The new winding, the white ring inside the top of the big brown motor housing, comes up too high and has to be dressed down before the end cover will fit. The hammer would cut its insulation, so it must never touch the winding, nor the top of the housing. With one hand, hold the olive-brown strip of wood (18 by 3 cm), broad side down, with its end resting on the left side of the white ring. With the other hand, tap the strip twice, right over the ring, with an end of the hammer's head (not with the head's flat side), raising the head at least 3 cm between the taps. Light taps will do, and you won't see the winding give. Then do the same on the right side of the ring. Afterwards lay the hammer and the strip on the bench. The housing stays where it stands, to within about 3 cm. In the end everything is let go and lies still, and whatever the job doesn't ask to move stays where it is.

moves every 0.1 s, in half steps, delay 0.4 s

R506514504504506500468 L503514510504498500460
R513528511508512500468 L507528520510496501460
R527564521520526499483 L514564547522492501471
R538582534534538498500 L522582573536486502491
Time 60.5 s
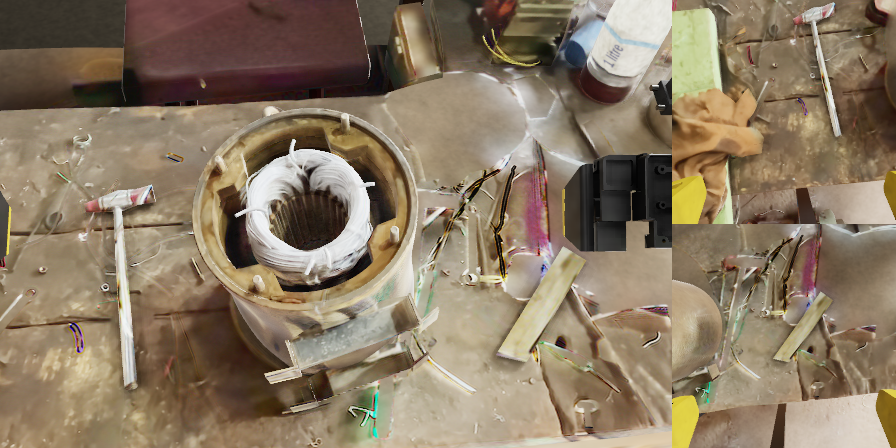C556 R566603324498586551600500504094 L430608316498590543600500505094

R546598546546550494500 L527596598548482504495
R551594565556558493500 L526592617558478505500
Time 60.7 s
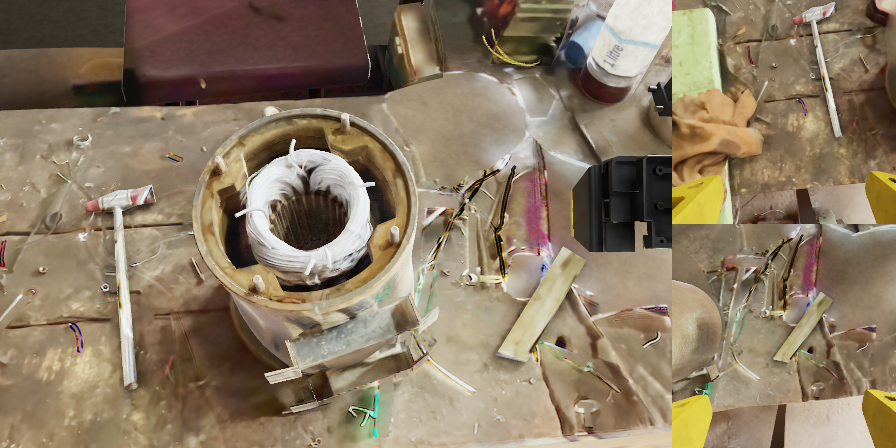C556 R566605324498586551600501504072 L430610316499591542600499505065

R544590576563560491500 L523586629566474505500
R534584582567562491500 L525578633570472504500
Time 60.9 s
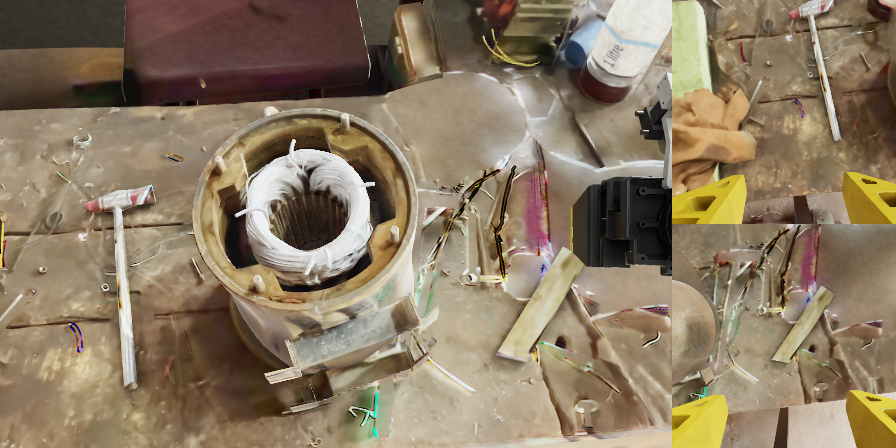C556 R567613324499586551600501499063 L432618318499590543600499505049

R522582581571560492500 L529574632572472502500
R514578579573562492500 L531576632570472502500
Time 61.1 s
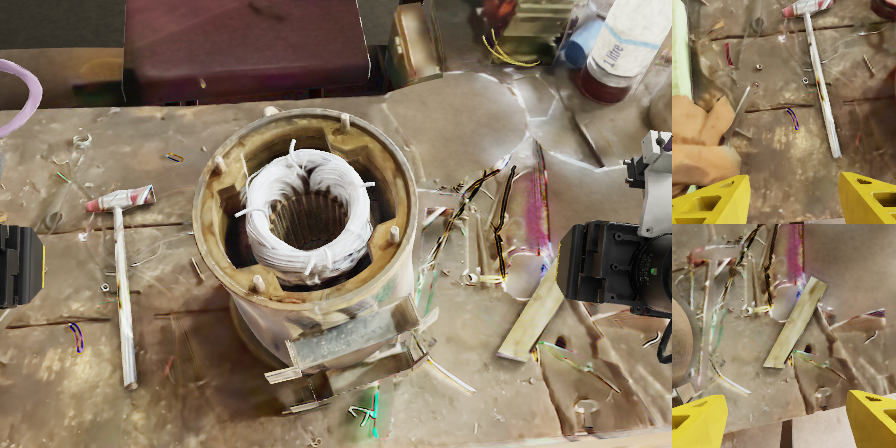C556 R570626324506584554599500488063 L436630321498588547600499506046

R507566568566556495500 L526566611562476501500
R501550560560548497500 L521548595558478499500
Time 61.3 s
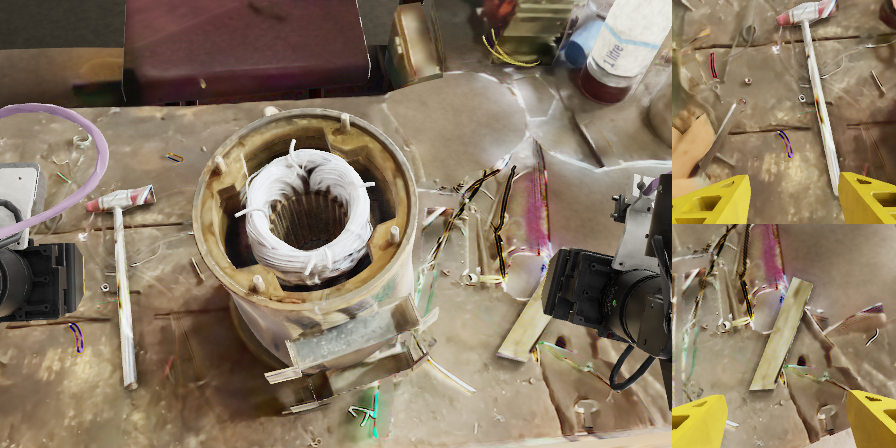C556 R572640326516579559597499475063 L439643327495584554600500510046

R503510550554536499500 L510510575552482497500
R504488542546526500500 L505490556544486496500
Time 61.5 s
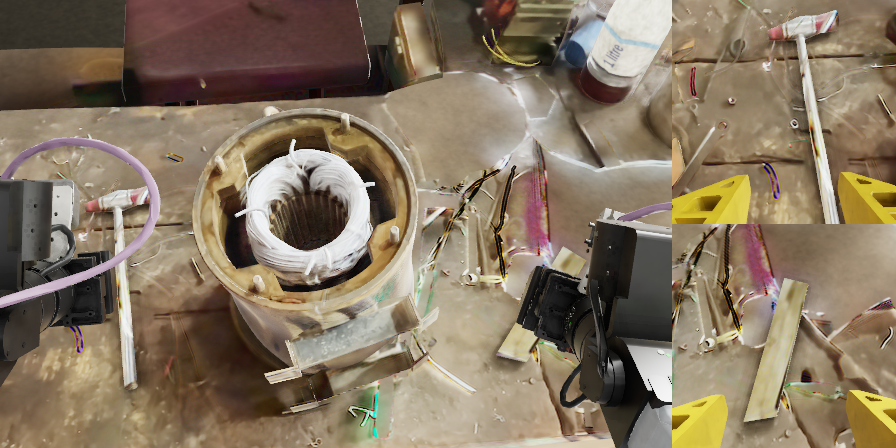C556 R571652329525573564593499464063 L443655334491578562599500513046

R506468532538520500500 L500470542534488498500
R507468524528514501500 L498468530524492497500
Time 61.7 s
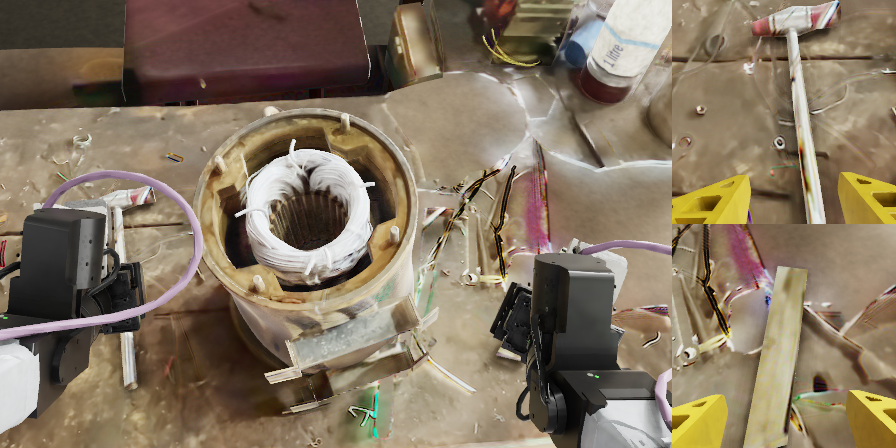C556 R570664332533568566589500455063 L446666339488573567599501517046

R505476512518510499500 L499476520516494499500
R506484506510508499500 L497486512510496499500
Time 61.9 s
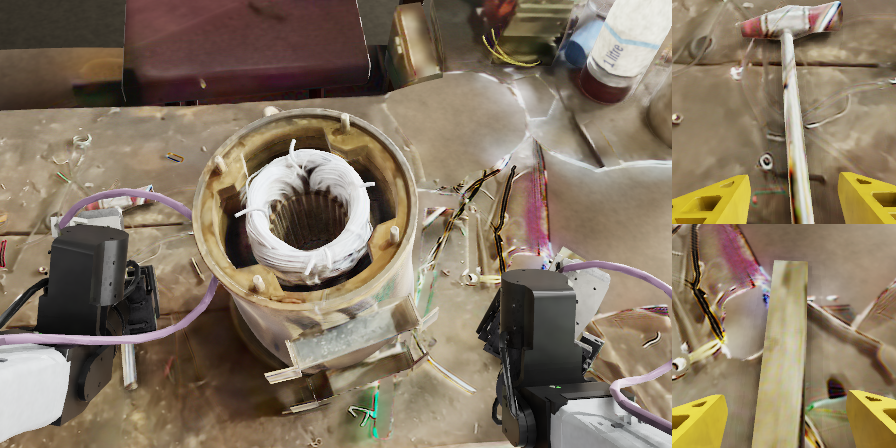C556 R569669334538562568586503449063 L447671342486568572598500520046

R506490502506506498500 L497490510508496500500
R504494500504504498500 L498494508506496500500
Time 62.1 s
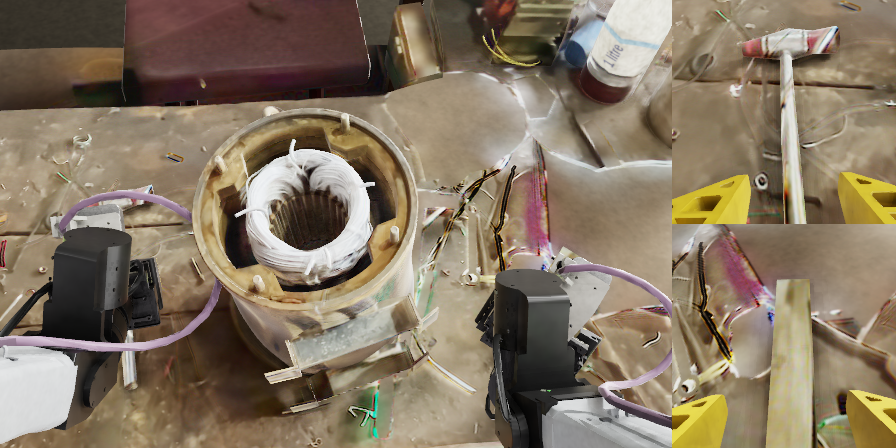C556 R569667336541557572584507447063 L447670345485562577598498521046

R502496500 L498496504
hold
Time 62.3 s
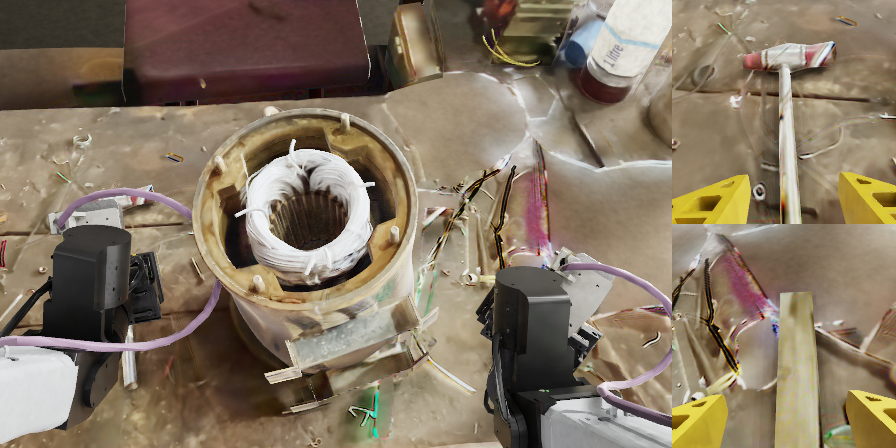C556 R570666337542554573583510446063 L447668346485560578598497522046

hold
hold
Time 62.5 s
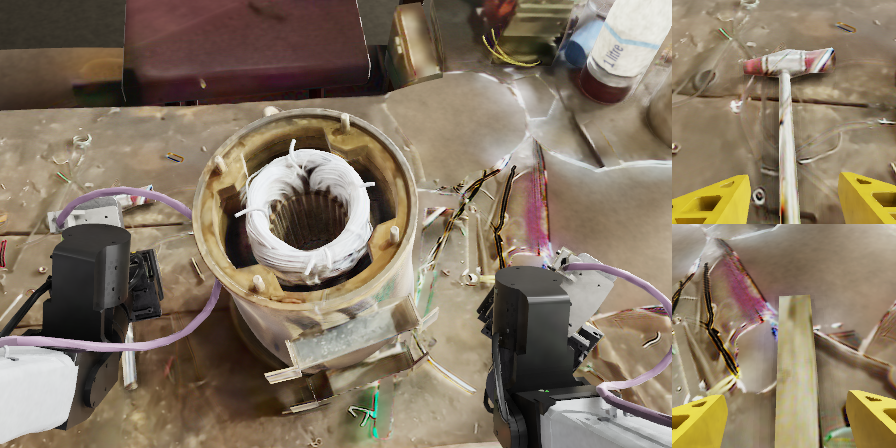C556 R570665338542553573583510445063 L447668347484559579597496522046

hold
hold
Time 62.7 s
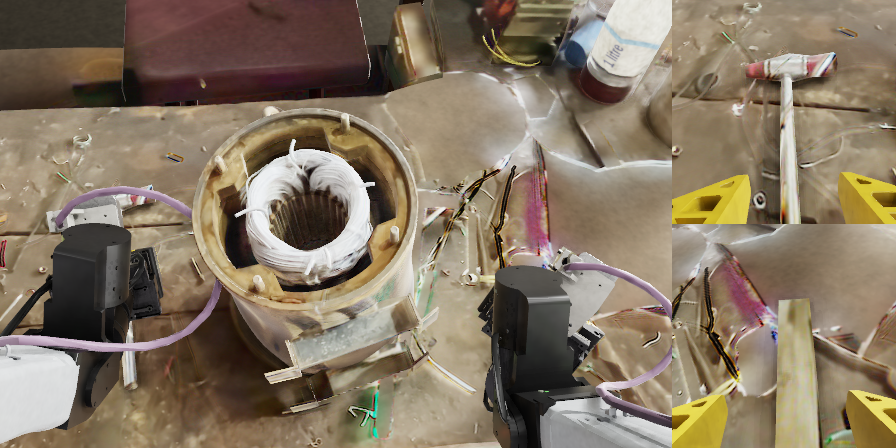C556 R570665338543552574583510444063 L447667347483558580597496523046

hold
R502522500492500500500 L504520496494500500500
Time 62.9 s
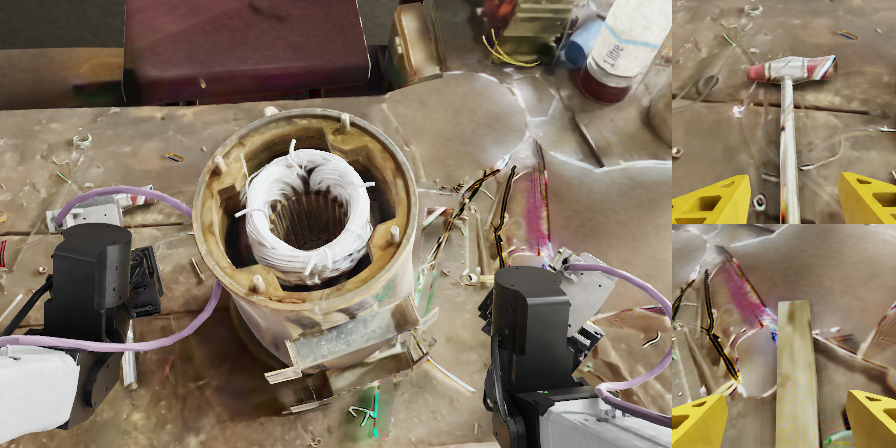C556 R570665338544552574582510444063 L447667347483558580597496523046

R502544502484502499500 L506538494488502501500
R502562502476502497500 L504556494484502503500
R502562506476500497500 L502560498482502503500
R501538512484500499500 L502544502486500501500
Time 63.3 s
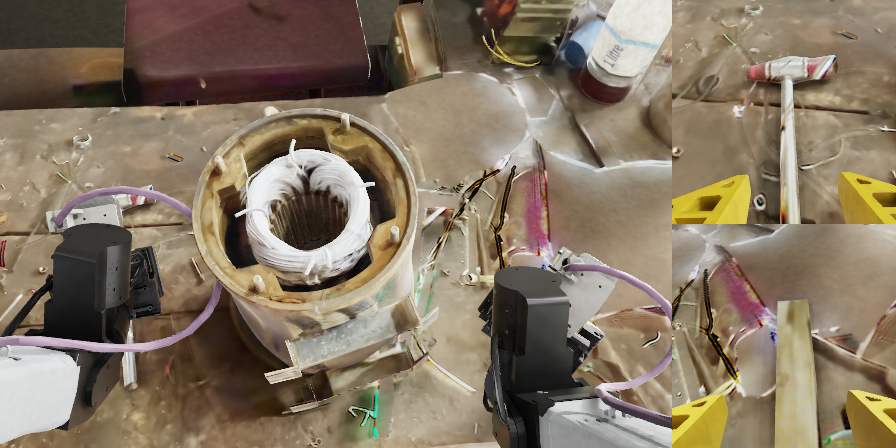C556 R570665338544552573582510444063 L447667347483558580597496523046

R501520516492500500500 L502524508492500502500
R501502516 L503500514
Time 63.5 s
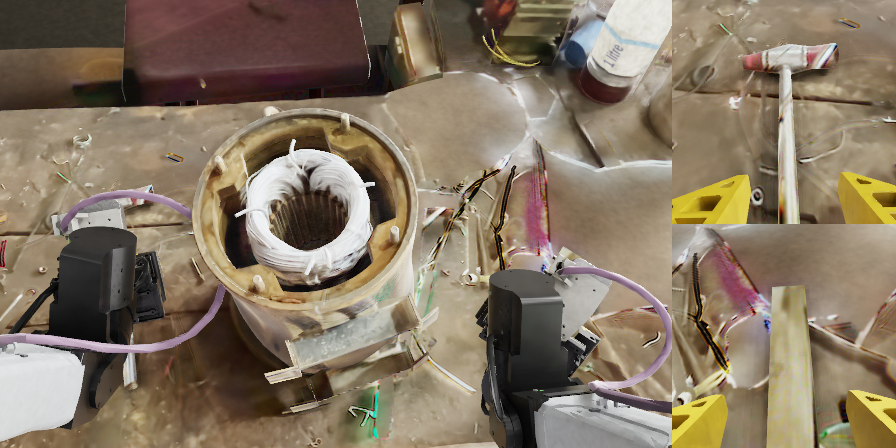C556 R570670337544556570582506443063 L447671346483561578597497523046

R499496514 L502500508
R499496510 L502500506
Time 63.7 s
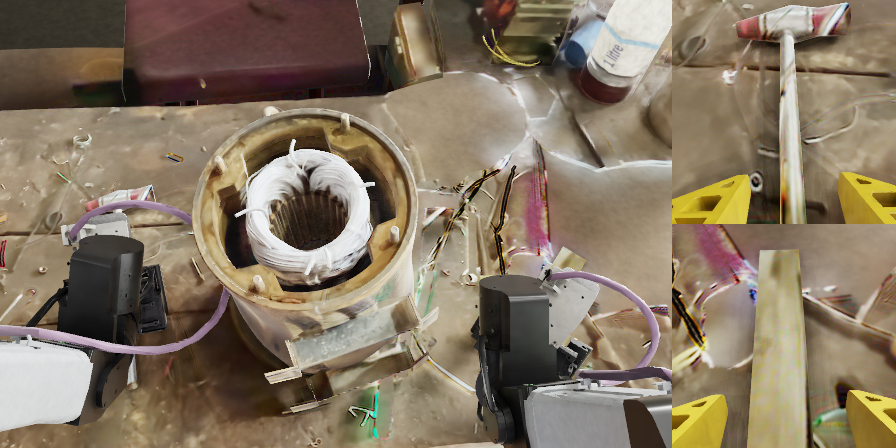C556 R571677336545561565582500443063 L447677345483565574597500523046

R501496510 L502500506
R501496510 L502500506
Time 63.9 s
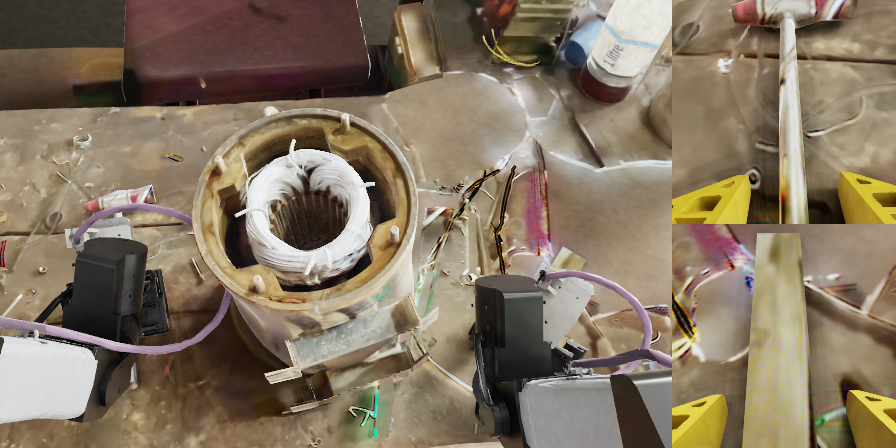C556 R570679336545563564582499443063 L447678345482566573597500523046

R501496510 L502500506
R500496508 L502500504
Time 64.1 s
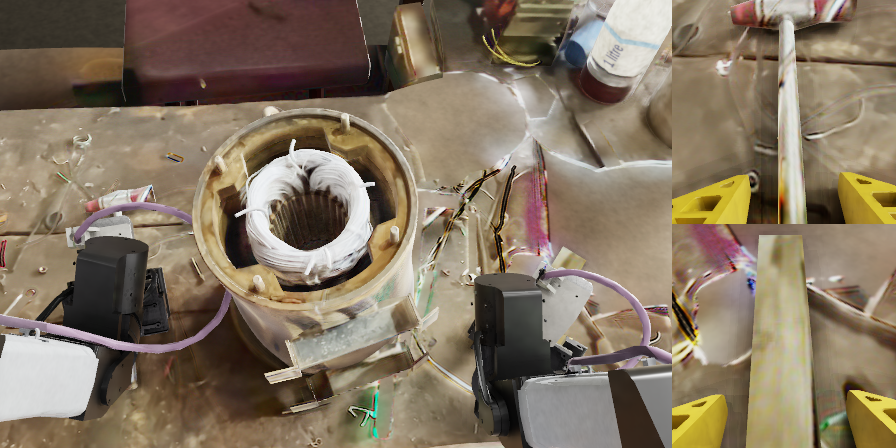C556 R570679336545563564582499443063 L447678345482566573597500523046

R498498504
hold
hold
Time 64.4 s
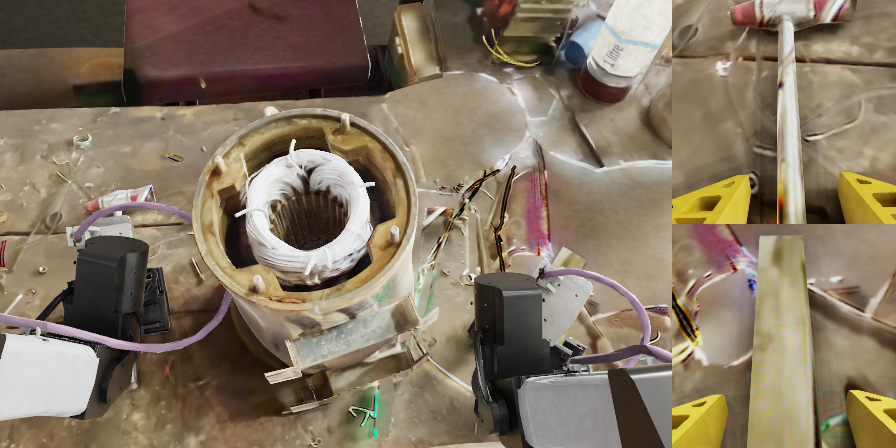C556 R570678337545562564582499443063 L447678346482566573597500523046

hold
hold
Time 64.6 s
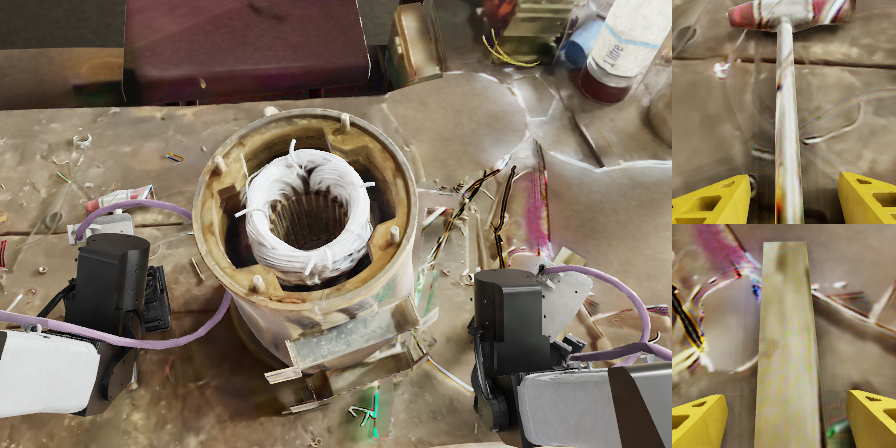C556 R570678338545562564582499443063 L447678346482566573597500523046

hold
hold
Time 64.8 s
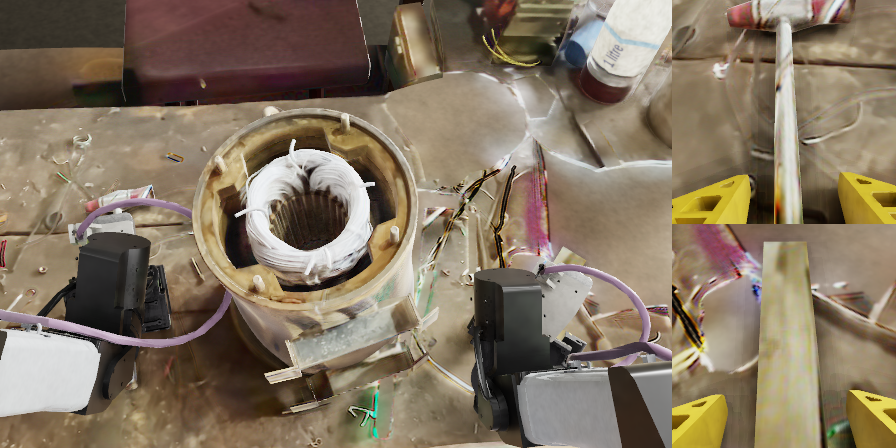C556 R570678338545562564582499443063 L448678346482567573597500523046

R500498502500500500460 L500500500500502500460
R500498502500500500460 L500500500500500500460
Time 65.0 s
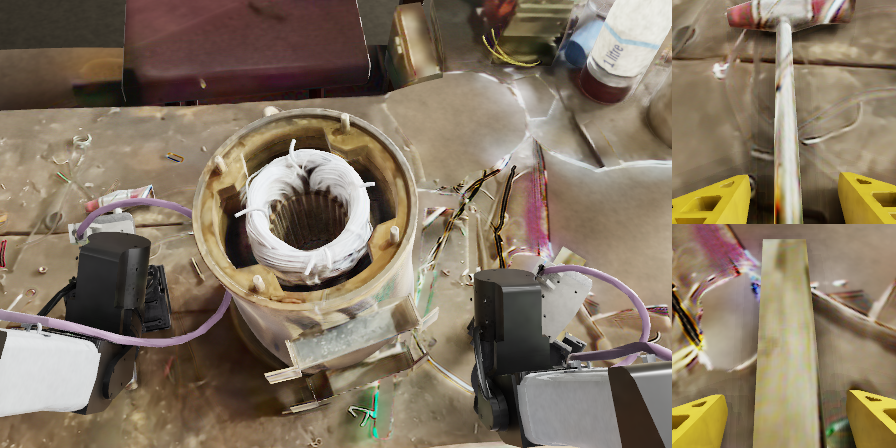C556 R570678337545563564582499443063 L448678346482567572597500523046

R500498502500500500460 L500502498500500500475
R502498500500500500468 L502502500500502498488
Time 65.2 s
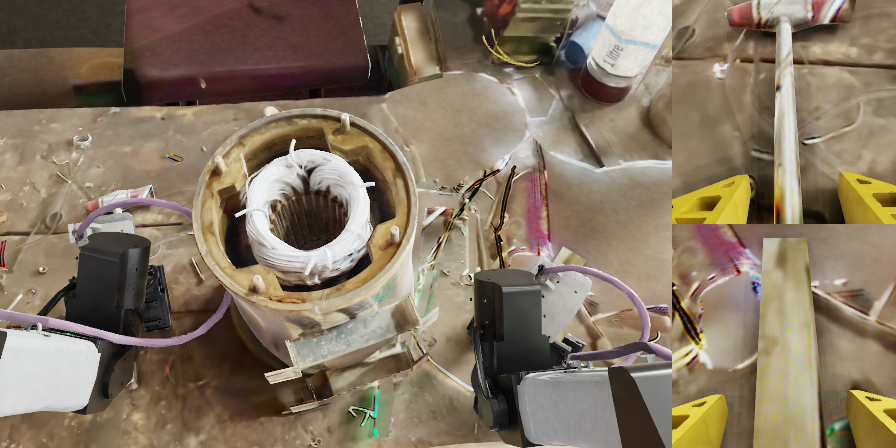C556 R570678337545563564582499443063 L448678346482567572597500523046

R502498500500500500468 L502502500500502498488
R500498500500500500468 L502502500500502498488
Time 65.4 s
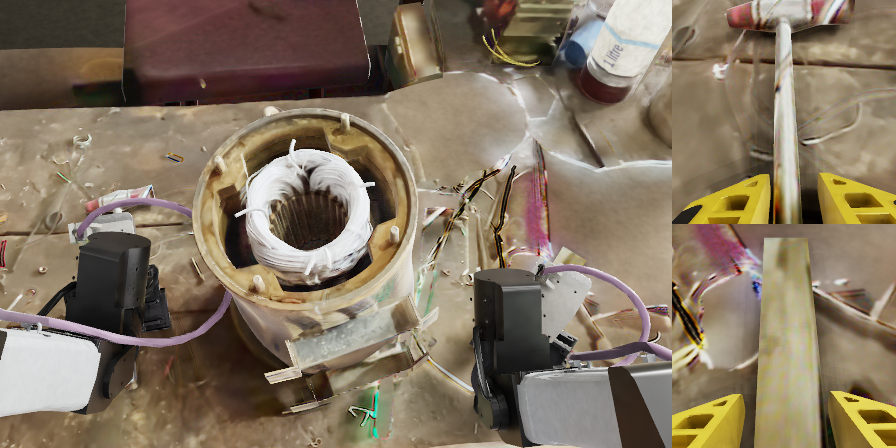C556 R570678337545563564582499443039 L447678346482566572597501524019

R500482500 L500482500502504500490
R502464500 L498464500502504504490
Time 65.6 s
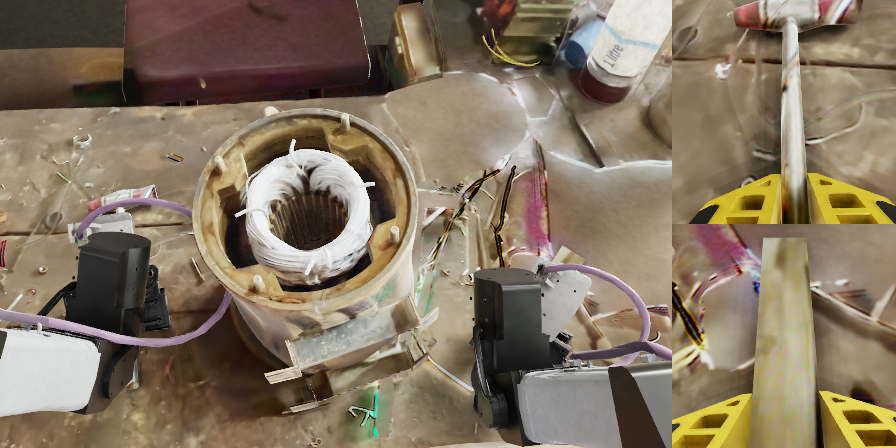C556 R570678338545563564582499443033 L447678346482566572597501524013

R500420500500498500490 L496416498509514518490
R502382502502494498490 L494370498514522531490
R498358500500482496490 L494330502528528543490
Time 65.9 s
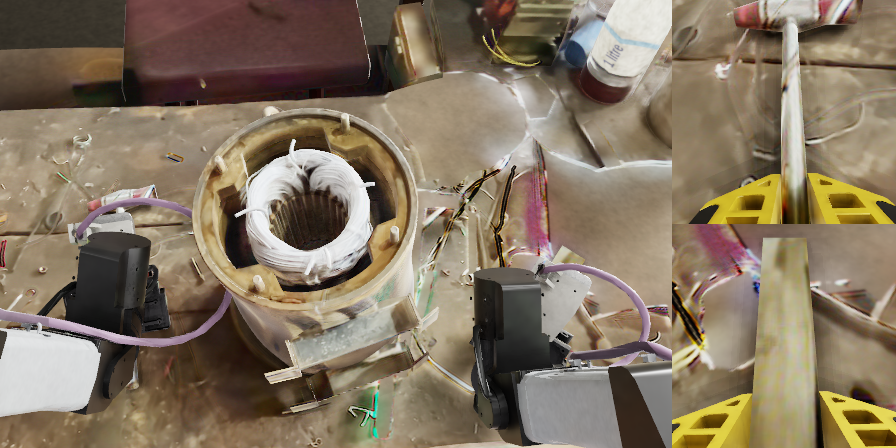C556 R570678338545563563582499443033 L447678346482566572597501524013

R497360490492472494490 L496306506538532550490
R483376477483462489490 L500306504541534556490
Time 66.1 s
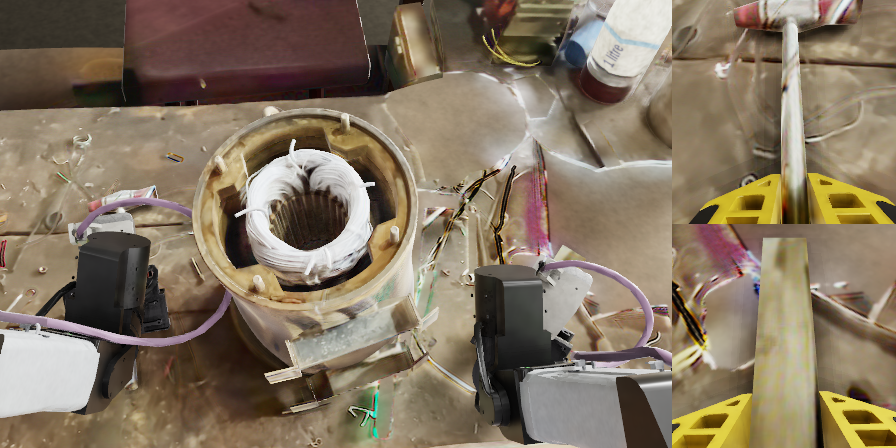C556 R570676337544564563583498444033 L447678345482568571597502522013

R469388470477454487490 L502312496539534562490
R452396468475446487490 L504316492539534564490
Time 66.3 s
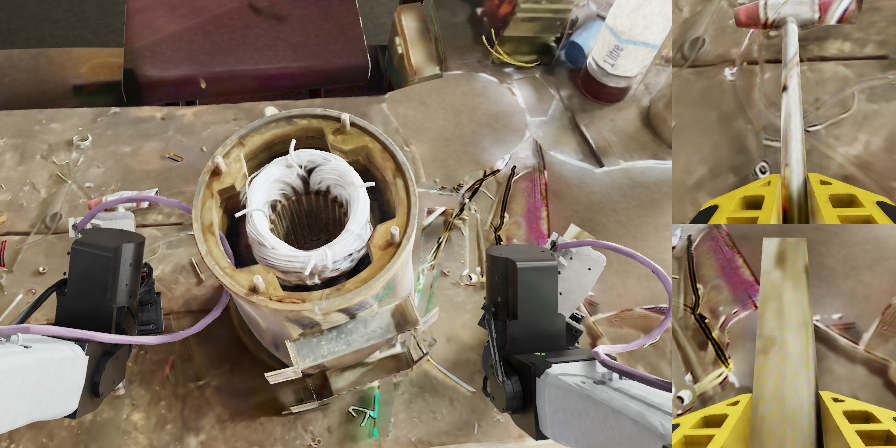C556 R570664340543561567583502445033 L447672343482567572598509516013

R442400465477444487490 L508312490541534564490
R432404462479440487490 L512304491545536562490
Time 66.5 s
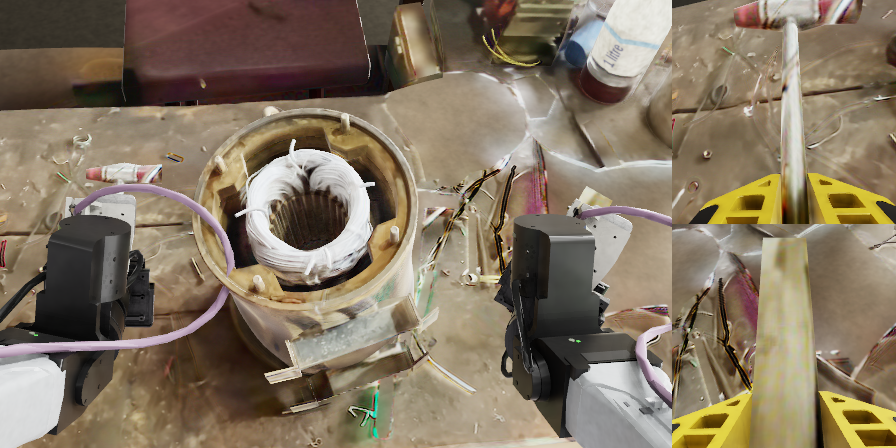C556 R570650340540558571586502450033 L448659343483560578598519507013

R426406460481438487490 L516294493549536563490
R418408460481436487490 L523290489551538561490
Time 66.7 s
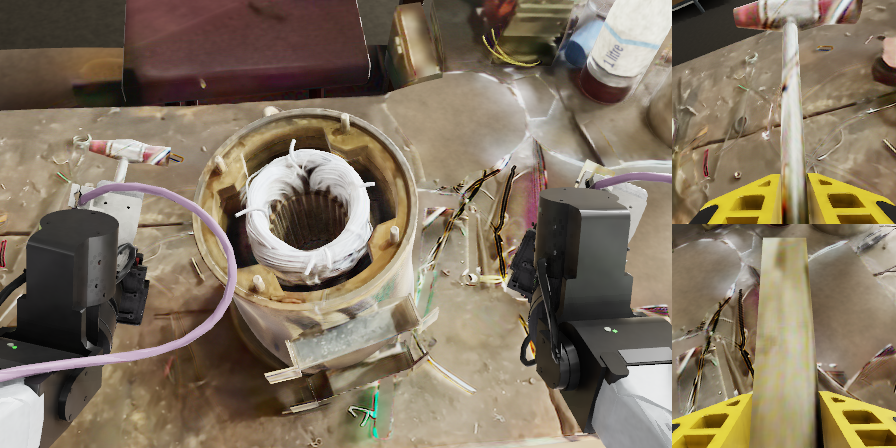C556 R568639340534559573591499459033 L448649341484553583595532498013

R414408460483436487490 L529290485551540561490
R410414457485434487490 L533294480551542561490
